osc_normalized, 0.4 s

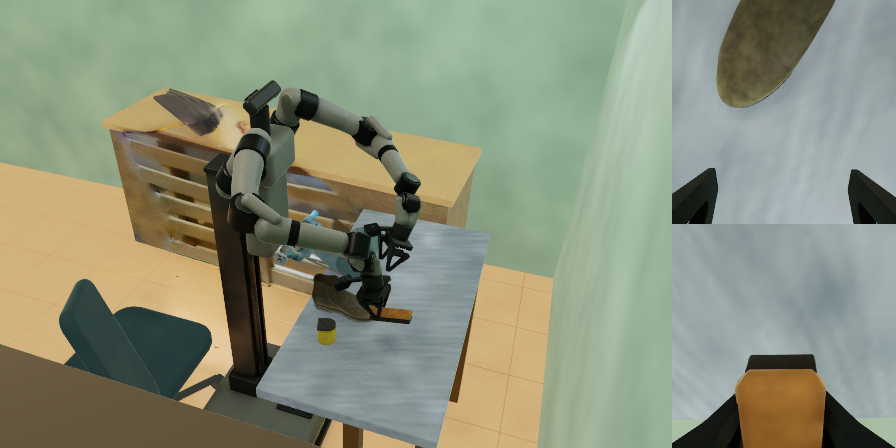R 451 -291 140, 20 -3 -98, 6 100 -2, 34. L 416 -94 161, -29 -30 -91, -57 82 -8, 64. Camera 743 -1456 1250, -28 78 -56, 94 34 0

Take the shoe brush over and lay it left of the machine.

[-0.155, 0.583, -0.037, -0.061, -0.066, 0.582, 0.50, 0.182, 0.530, 0.134, -0.294, 0.198, 0.242, -0.43]
